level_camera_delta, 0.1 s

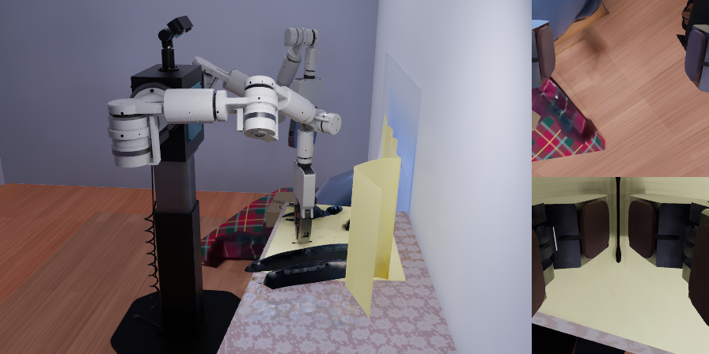R 128 854 1688, -1 100 1, 13 1 -99, 23. L 156 648 2202, -8 100 -3, -71 -8 -70, 102. Camera 866, 0 34 94, 100 0 0

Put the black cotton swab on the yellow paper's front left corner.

R502501500500500500499 L500500500
